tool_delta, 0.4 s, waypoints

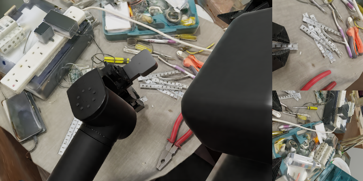R 234 640 587, -79 57 22, 25 -3 97, 95. L 6 764 330, 35 91 23, 50 3 -86, 15. Camera 821, 0 90 43, 100 0 0

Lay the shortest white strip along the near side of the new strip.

L405499462521498447485
